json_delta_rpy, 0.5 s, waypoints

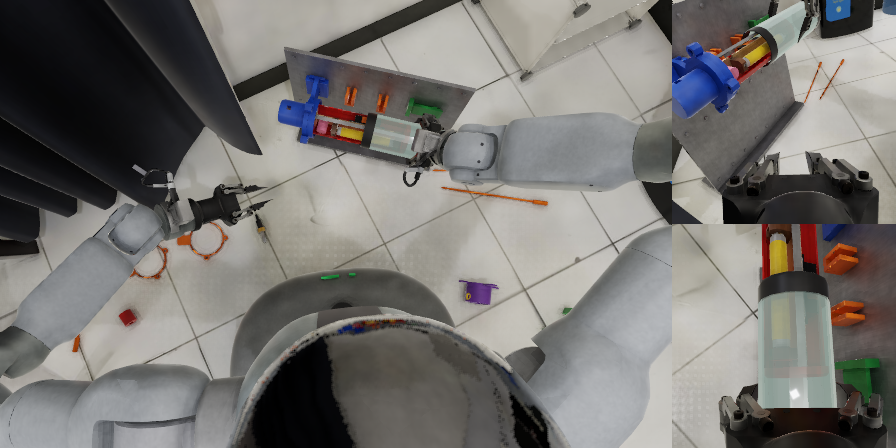R 487 -177 310, 44 16 -88, 88 -28 39, 80. L 384 167 286, 34 -77 -54, -94 -29 -17, 29. Camera 123 19 1268, 18 -1 -98, -6 -100 0

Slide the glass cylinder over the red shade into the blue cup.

{"right": {"position": {"x": 22.4, "y": 78.7, "z": 1.4}, "rotation": {"roll": -0.2, "pitch": -0.1, "yaw": 0.5}, "grip": 0.41}, "left": {"position": {"x": -0.1, "y": -0.1, "z": 0.1}, "rotation": {"roll": 0.0, "pitch": -0.1, "yaw": 0.0}}}
